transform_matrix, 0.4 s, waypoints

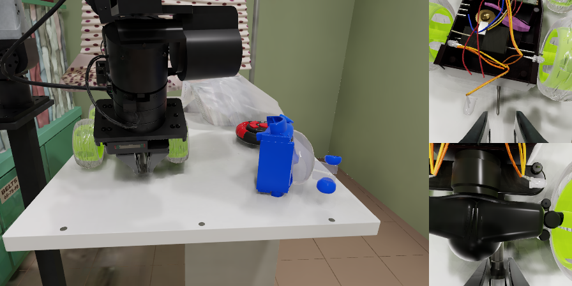R 293 -82 19, -6 45 -89, 99 11 -1, 14. L 251 128 46, 18 -68 -71, -96 -26 1, 21. Camera 332 -467 195, 14 92 -36, 99 -14 3
right matrix: -0.094 0.994 -0.061 0.293 0.886 0.112 0.450 -0.082 0.454 -0.012 -0.891 0.019; gripper: 0.014
left matrix: 0.196 -0.965 0.175 0.251 -0.686 -0.263 -0.678 0.128 0.700 0.013 -0.714 0.046; gripper: 0.021

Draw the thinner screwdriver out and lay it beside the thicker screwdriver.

right matrix: -0.097 0.993 -0.061 0.299 0.886 0.114 0.449 -0.137 0.453 -0.010 -0.891 0.021; gripper: 0.000
left matrix: 0.181 -0.972 0.148 0.257 -0.692 -0.233 -0.684 0.116 0.699 0.021 -0.715 0.025; gripper: 0.020
